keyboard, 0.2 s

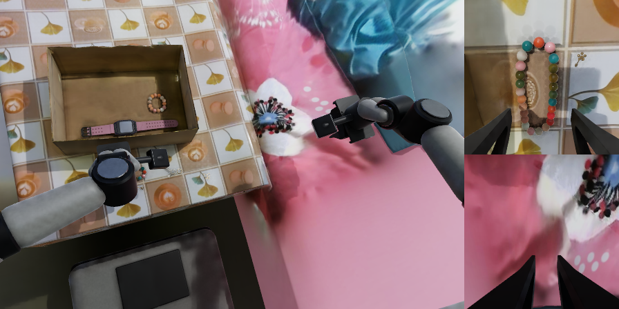R 434 623 262, -1 100 0, -34 0 94, 21. L -64 761 151, 0 100 -1, 24 -1 -97, 54. Camera 798, 26 93 27, 96 -27 0

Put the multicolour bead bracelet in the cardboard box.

L> d1 x1
